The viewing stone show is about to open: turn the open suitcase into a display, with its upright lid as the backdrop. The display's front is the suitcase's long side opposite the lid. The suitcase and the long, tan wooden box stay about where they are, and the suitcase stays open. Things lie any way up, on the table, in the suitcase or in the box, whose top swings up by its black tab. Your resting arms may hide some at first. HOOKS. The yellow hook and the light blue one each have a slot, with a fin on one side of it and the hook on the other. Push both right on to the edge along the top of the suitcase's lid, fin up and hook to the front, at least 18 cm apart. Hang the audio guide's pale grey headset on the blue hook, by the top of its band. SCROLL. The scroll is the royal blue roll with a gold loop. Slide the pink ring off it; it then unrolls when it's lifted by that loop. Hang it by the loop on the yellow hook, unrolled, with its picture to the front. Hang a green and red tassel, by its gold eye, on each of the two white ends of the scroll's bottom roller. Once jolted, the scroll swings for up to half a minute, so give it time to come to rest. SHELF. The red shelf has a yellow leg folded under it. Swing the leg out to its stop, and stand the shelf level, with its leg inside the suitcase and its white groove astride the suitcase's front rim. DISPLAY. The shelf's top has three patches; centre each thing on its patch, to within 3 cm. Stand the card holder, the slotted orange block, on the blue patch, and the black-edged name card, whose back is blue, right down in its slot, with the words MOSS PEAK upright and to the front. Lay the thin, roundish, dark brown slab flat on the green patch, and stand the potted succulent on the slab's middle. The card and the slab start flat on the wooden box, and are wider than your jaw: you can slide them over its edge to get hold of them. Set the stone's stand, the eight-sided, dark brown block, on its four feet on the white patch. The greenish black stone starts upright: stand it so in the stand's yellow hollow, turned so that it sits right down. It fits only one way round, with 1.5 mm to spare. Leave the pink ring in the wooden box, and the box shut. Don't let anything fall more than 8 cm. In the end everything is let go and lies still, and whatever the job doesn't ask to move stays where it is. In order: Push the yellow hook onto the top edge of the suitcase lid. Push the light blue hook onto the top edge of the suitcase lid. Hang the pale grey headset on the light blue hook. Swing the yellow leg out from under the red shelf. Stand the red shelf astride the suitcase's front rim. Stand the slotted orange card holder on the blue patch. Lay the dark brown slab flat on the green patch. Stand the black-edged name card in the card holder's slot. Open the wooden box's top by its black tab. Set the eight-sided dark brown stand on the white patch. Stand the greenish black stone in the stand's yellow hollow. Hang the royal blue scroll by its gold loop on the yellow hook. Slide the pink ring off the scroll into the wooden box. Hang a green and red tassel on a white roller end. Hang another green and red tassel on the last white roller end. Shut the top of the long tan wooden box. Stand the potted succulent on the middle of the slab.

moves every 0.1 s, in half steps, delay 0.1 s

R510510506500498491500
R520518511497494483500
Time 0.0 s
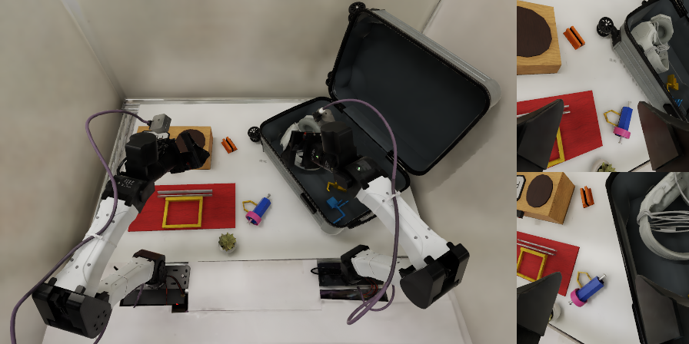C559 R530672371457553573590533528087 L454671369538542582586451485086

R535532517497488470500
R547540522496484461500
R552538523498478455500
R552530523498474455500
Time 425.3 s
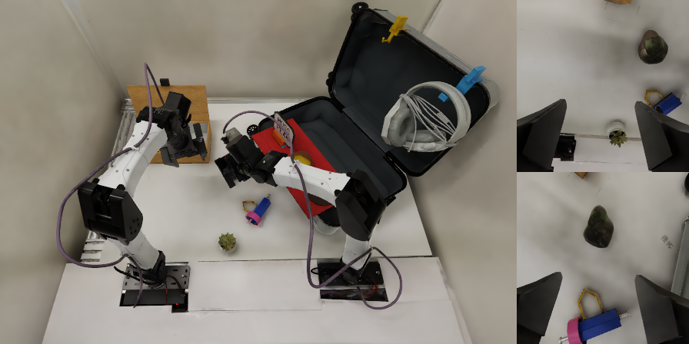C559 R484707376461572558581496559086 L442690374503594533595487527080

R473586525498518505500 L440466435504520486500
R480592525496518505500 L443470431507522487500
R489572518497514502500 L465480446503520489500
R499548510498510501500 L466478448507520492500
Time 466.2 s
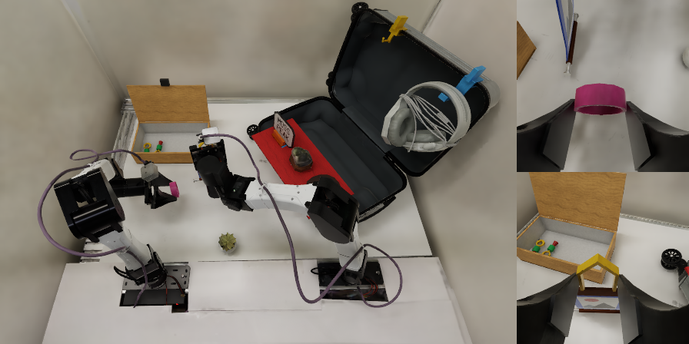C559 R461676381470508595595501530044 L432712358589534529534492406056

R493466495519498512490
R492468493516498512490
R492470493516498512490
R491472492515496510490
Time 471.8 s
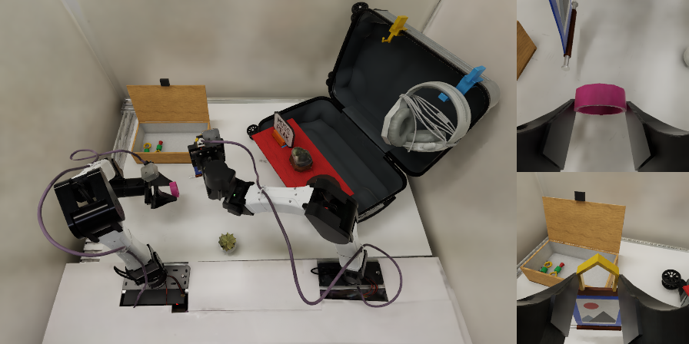C559 R460669380469493595595504532044 L432712359589534529534493406056

hold
hold
hold
hold
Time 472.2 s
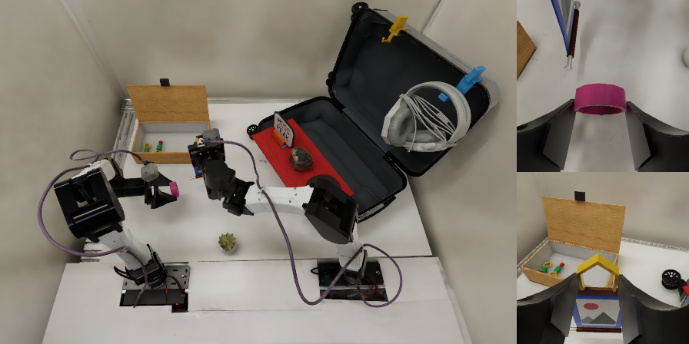C559 R460669380469493595595504532044 L432712359589534529534493406056

hold
hold
hold
hold
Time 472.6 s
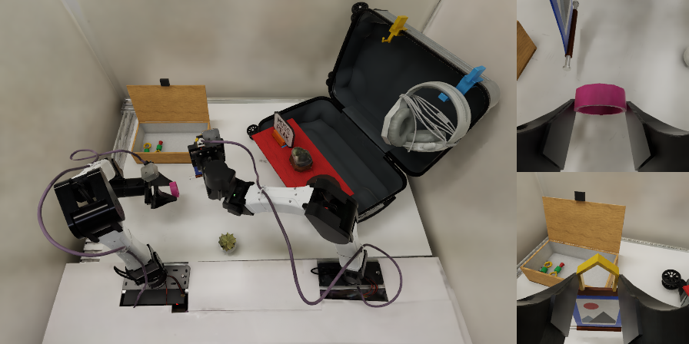C559 R460669380469493595595504532044 L432712359589534529534492406056

R506476503501506502490 L501492522502506508490
R512452505501512502490 L501484543506512515490
R520426507503518501490 L499474572508518523490
R528396509503524501490 L497466592511520531490
R532394507503524501490 L494470586509516532490
R543396510502526499490 L496472583507512533490
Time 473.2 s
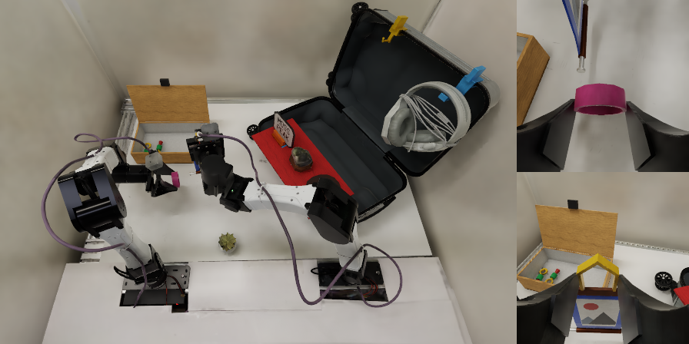C559 R462660382477493597597504523043 L433707370588542522524501403056

R553398512502528496490 L497474580508510535490
R554406513502528496490 L498474582508510535490
R560404517502528496490 L497472589512508537490
R565404518502530496490 L501472591511506540490
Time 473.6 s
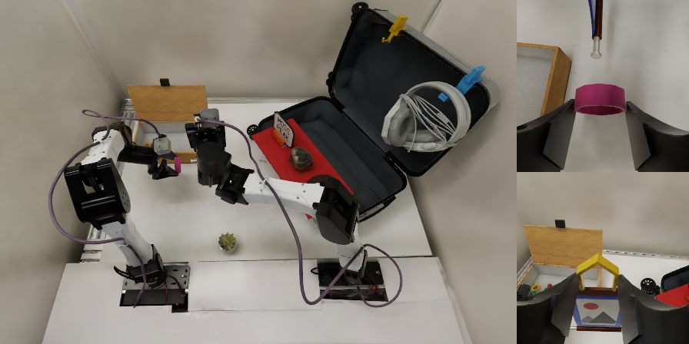C559 R466648383488491599599504512043 L434703381582554518517508402056

R564410516500528496490 L500474585512504537490
R573408523500530496490 L502478589511500540490
R580414528500532496490 L501482591511496540490
R579426529501530493490 L499486588512494537490
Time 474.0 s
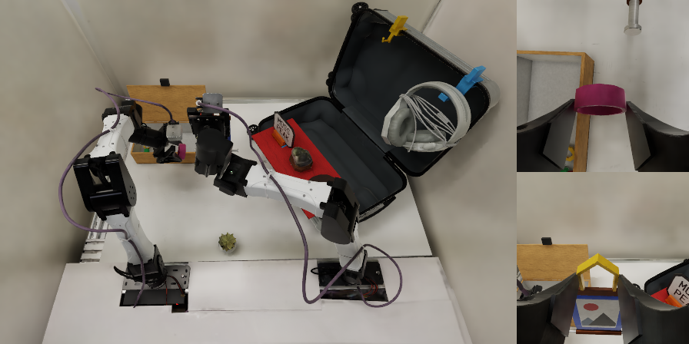C559 R473635385500490600600505500044 L436700393573566517511514402056

R581432530500530491490 L501492591513492539490
R581436530500530491490 L502496593514490540490
R578440527500528491490 L501498591513490539490
R581442530500530491490 L500502594515486540490
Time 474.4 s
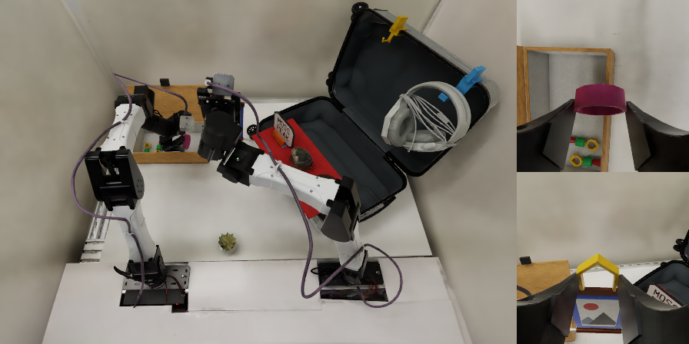C559 R484625389514489598599505487043 L438701404561577519508518402056

R583448533498530492490 L499506595516484541490
R576454533498528492490 L498506591517484539490
R578460536498528492490 L498506598522482538490
R577470539496528489490 L500506601524480539490
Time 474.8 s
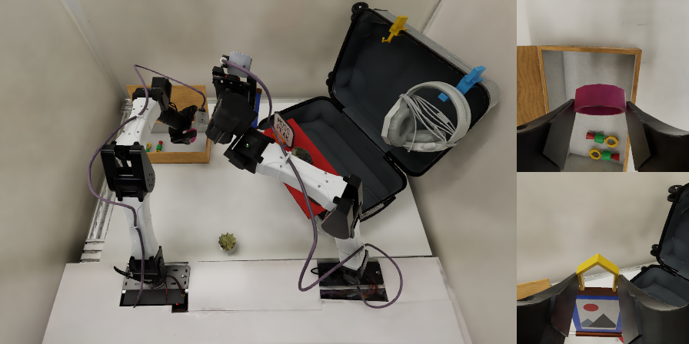C559 R496615392527488596596506474044 L440706414546586522508521403056

R567480538496526489490 L501502598525482536490
R571480540497526490490 L496490578522484527490
R570484543500526491490 L492480555519488517490
R564490544497524490490 L490472535517490509490
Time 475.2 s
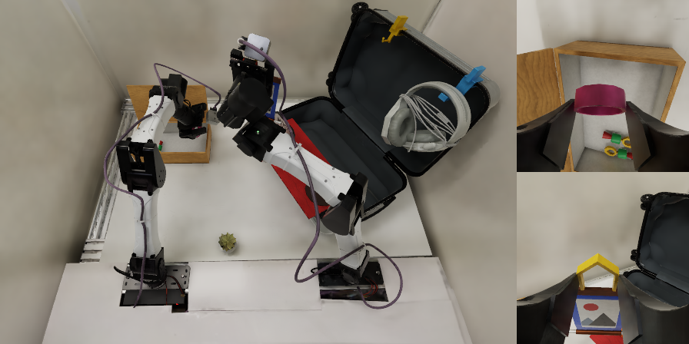C559 R508610396539488591592505461043 L442710422534590527508525404056

R568492547497526490490 L486466533517492506490
R572492546497526490490 L490468531516494505490
R566496543497524490490 L492468530518494504490
R571498545497524490490 L495470528515496503490
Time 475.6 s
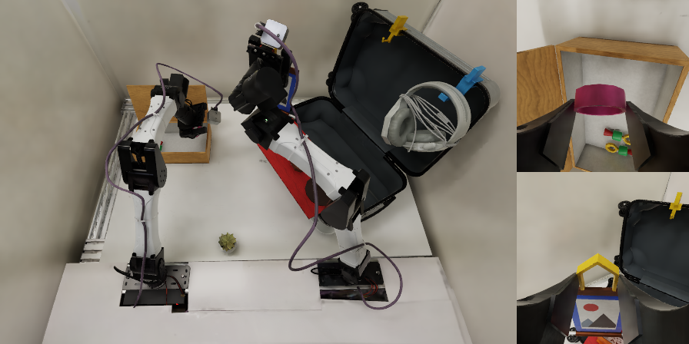C559 R520607401551487585586505449044 L441709424531590529509528404056

R572500546498524492490 L496476521513496502490
R567502545498522492490 L498478513509498500490
R571506547498522492490 L501486506
R571510549497522490490 L501488502
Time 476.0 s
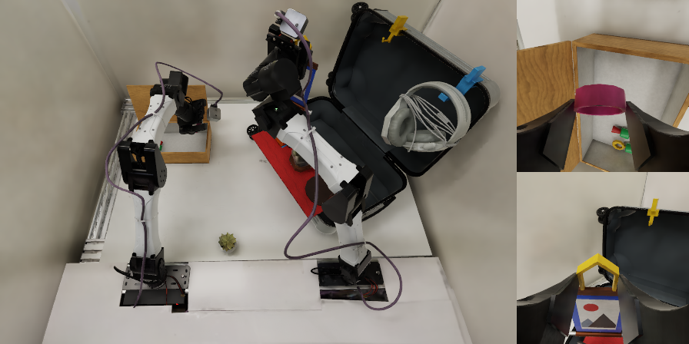C559 R532605406561487578579505439044 L440708426530589534511532406056

R566512548497520490490 L502490499
R570514550497522490490 L501492497
R572516551497522490490 L501492497
R567516549497520490490 L501492497
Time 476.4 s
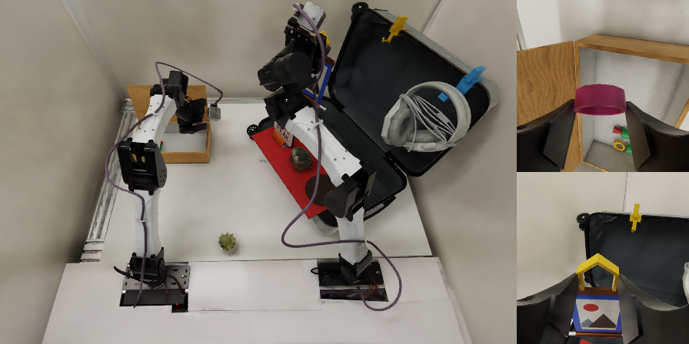C559 R544606411569486571572505430044 L440708427530589534511532406056

R570522550497522490490 L501492497
R572522551498522492490 L501492497
R566524548498520492490 L501492497
R570528550497520490490 L501494497
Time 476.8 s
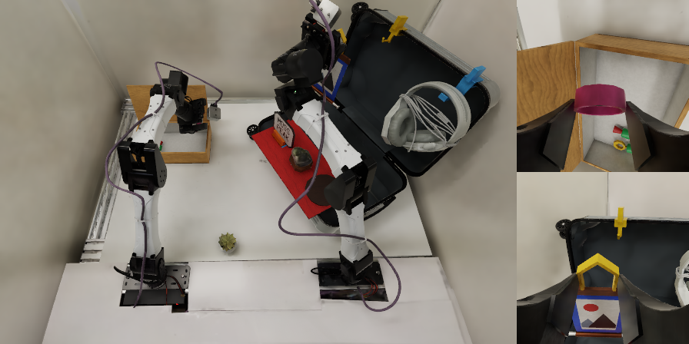C559 R556608416577485562563505422044 L440707427530589535511533406056

R571530549497520490490 L502498496
R569528548498518492490 L501502497
R572534551498514492490 L501504497
R570536550497510490490 L501506497
